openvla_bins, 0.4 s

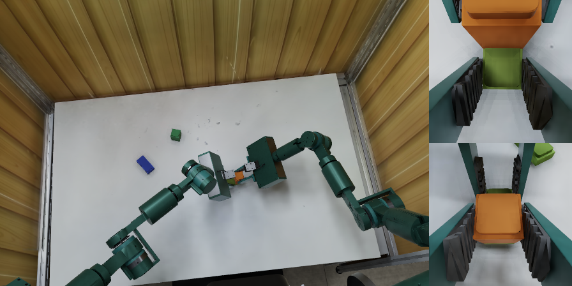R 91 115 1384, -65 42 63, -25 -90 35, 32. L 49 136 1406, 40 21 89, 26 91 -33, 31. Camera 1385, -2 -35 -94

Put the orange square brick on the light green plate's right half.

128 128 129 128 128 128 0 128 128 128 128 128 128 0
